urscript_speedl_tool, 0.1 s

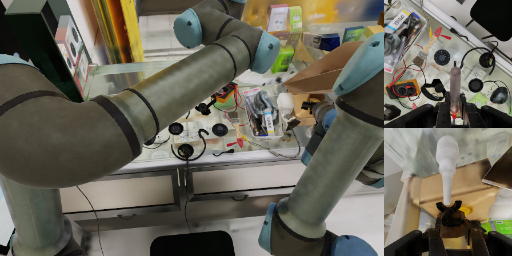R 490 730 661, 26 59 77, -95 0 32, 37. L 64 567 617, -9 99 9, -77 -1 -64, 16. Camera 831, 0 80 60, 100 0 0

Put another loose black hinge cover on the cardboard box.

speedl(in_tool([0.013, 0.004, 0.018, 0.00, 0.00, 0.00]), a=5) # right
rq_move(255) # right
speedl(in_tool([0.000, 0.000, 0.000, 0.00, 0.00, 0.00]), a=5) # left
rq_move(255) # left
